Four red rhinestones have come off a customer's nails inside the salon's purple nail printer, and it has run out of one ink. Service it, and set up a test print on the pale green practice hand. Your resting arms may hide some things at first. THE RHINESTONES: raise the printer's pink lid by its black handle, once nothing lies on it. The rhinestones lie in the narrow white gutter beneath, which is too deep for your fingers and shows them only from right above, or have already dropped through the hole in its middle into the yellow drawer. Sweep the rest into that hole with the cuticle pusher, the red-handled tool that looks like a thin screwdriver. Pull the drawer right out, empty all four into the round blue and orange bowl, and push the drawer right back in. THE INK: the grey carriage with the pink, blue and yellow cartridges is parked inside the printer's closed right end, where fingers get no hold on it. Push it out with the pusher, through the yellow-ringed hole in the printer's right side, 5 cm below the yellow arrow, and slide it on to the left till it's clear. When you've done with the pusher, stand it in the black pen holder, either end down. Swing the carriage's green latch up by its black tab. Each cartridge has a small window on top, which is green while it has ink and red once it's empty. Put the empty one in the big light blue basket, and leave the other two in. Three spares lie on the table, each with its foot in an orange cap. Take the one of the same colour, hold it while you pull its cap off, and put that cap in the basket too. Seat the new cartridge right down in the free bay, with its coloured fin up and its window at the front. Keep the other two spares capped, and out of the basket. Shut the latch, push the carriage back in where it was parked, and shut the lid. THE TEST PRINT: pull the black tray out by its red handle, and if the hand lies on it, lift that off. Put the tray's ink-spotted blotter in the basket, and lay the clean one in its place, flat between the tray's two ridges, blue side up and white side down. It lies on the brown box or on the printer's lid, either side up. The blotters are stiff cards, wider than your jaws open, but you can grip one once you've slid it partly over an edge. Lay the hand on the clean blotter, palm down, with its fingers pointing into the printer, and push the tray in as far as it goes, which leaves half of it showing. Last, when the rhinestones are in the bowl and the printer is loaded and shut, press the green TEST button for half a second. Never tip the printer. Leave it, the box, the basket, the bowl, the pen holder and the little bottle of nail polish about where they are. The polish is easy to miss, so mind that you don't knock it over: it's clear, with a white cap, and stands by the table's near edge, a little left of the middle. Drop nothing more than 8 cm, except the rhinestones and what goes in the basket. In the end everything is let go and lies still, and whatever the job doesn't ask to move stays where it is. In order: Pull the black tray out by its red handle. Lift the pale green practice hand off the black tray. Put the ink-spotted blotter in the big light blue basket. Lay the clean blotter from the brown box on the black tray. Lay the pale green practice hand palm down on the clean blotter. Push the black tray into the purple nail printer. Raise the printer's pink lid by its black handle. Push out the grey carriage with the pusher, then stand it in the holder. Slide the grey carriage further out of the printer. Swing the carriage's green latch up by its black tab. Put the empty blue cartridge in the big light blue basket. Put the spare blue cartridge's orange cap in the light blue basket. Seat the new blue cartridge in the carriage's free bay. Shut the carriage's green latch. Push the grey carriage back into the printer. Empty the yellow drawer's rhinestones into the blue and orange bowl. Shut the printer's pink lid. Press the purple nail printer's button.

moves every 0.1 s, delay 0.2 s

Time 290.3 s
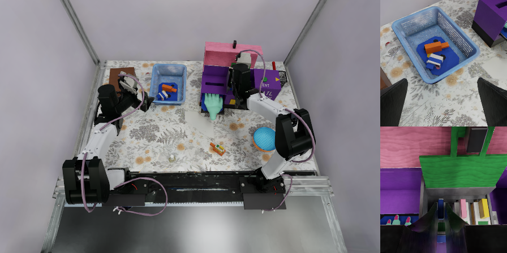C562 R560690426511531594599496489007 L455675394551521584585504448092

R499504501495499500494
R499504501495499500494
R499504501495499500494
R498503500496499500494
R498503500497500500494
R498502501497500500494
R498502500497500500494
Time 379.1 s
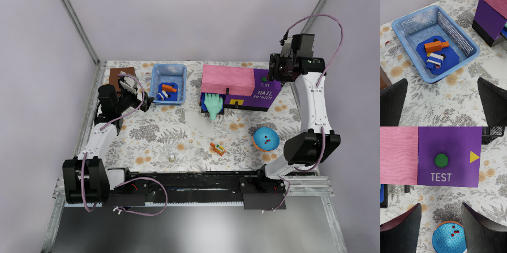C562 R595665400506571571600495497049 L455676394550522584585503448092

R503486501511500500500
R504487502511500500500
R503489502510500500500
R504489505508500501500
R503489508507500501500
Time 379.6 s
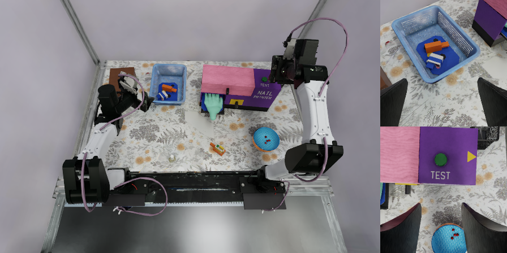C562 R595662397506565576600495497049 L455676394550522584585503448092

R503491509506500501500
R503492509505500500500
R503492509505500500500
R503493509505500500500
R503493509505500500500
R503493509505500500500
R503493508505500500500
R503493508505500500500
R503494507504500501500
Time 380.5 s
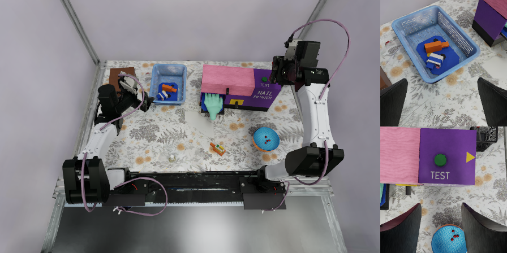C562 R595661397506563578600495497049 L455676394550522584585503448092

R502495506504500501500
R502496505503500501500
R502496505503500500500
R502496505
R502496505
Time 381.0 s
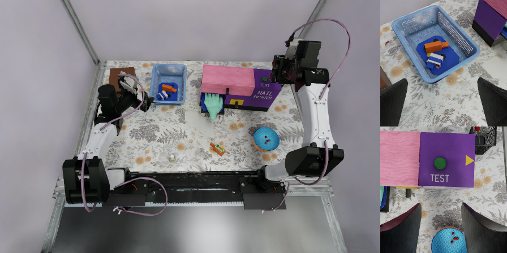C562 R595661398506562579600495496049 L455676394550522584585503448092

R502496505
R502496505
R502496505
R502497504
R501498503
R500499502
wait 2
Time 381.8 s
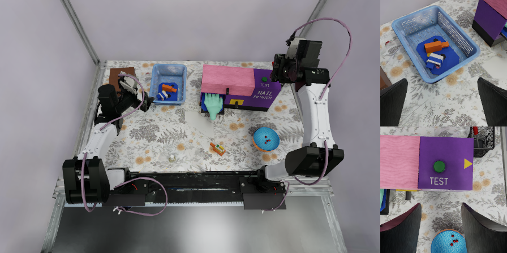C562 R596660399506560580600495496050 L455676394550522584585503448092

hold
hold
hold
hold
hold
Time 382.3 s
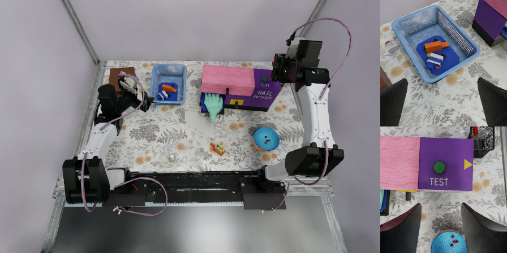C562 R596660399506560580600495496050 L455676394550522584585503448092

hold
hold
hold
hold
hold
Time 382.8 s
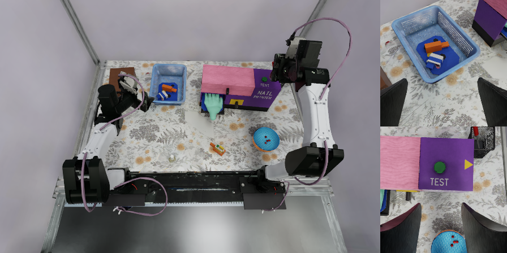C562 R596660399506560580600495496050 L455676394550522584585503448092

hold
hold
hold
hold
hold
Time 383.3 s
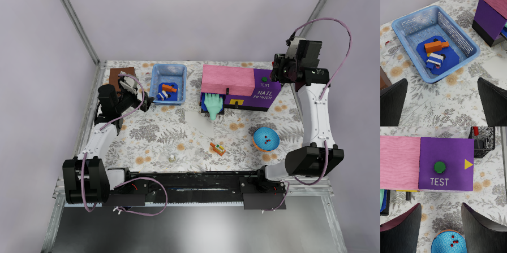C562 R596660399506560580600495496050 L455676394550522584585503448092

done
